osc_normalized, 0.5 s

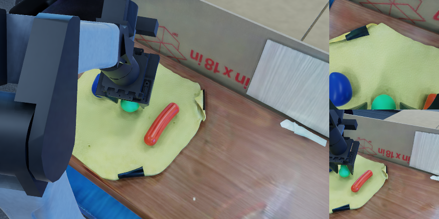R 308 165 26, 44 19 -88, 39 -92 0, 57. Camera 0 -162 591, 48 36 -80, 61 -80 0

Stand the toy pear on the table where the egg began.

[0.003, -0.002, 0.022, 0.007, -0.010, -0.004, 1.00]
